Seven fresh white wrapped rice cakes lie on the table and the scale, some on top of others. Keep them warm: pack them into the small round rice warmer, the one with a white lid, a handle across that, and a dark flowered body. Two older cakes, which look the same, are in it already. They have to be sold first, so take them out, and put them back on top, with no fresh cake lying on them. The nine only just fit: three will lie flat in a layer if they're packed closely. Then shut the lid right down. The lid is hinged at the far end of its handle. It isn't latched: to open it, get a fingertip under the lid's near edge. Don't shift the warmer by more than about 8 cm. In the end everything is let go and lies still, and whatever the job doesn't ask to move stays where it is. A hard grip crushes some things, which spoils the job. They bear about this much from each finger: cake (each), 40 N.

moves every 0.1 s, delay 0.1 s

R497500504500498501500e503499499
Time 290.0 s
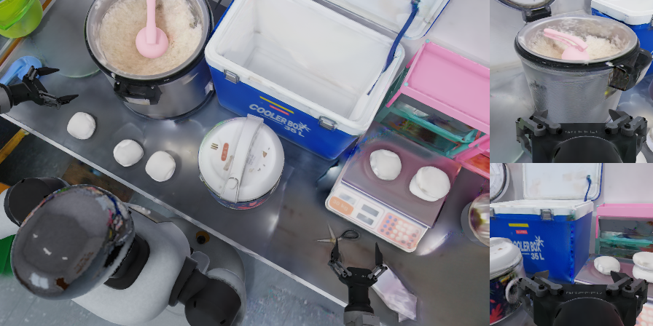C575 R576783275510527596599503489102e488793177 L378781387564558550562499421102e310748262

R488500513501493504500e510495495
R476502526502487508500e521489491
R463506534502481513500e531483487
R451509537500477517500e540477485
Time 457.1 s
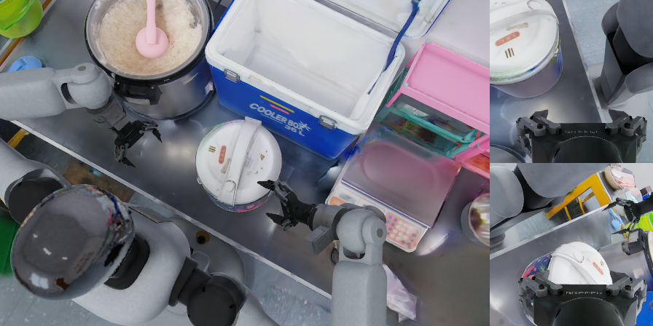C575 R511773300430561537476431568100e555734183 L433795333531590470431500428101e322725345

R508496498
R507496498
R506496499
R506497499
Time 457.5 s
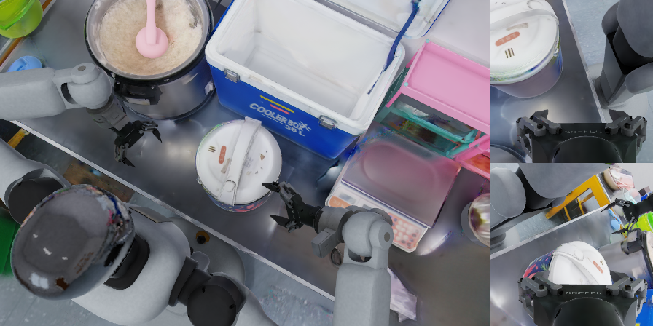C575 R514772299430561537476431568101e554735182 L433795333531590470431500428101e322725345

R506497499
R505497499
R503497500
R502498500
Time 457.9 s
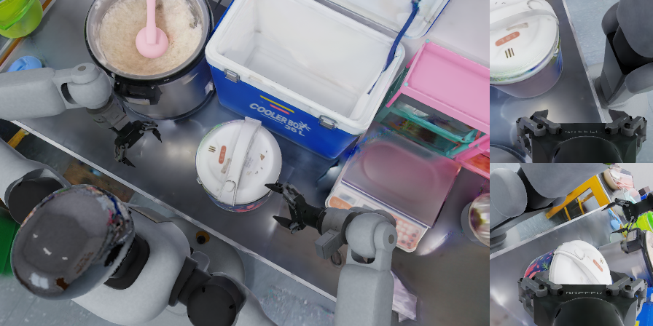C575 R515771298430561537476431568101e554735182 L433795333531590470431500428101e322725345

hold
hold
hold
hold
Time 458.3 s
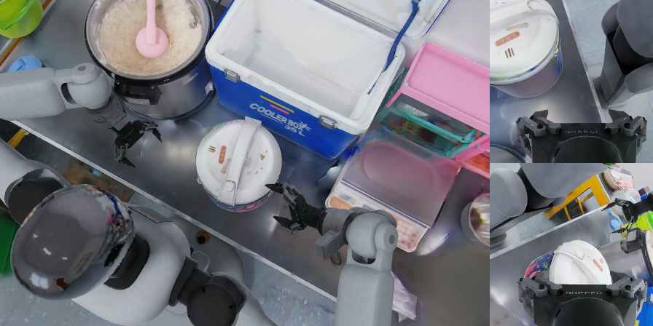C575 R515771298430561538476431568101e554735182 L433795333531590470431500428101e322725345

hold
hold
hold
hold
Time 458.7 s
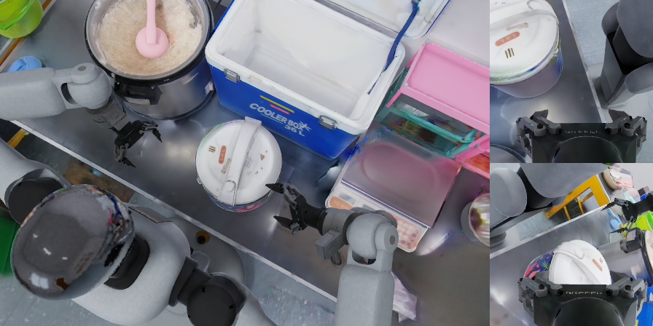C575 R516771298430561538476431568101e554735182 L433795333531590470431500428101e322725345

hold
hold
hold
hold
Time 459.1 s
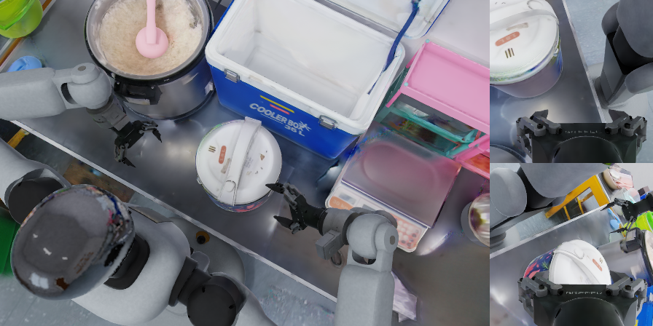C575 R516771298430561538476431568101e554735182 L433795333531590470431500428101e322725345

done
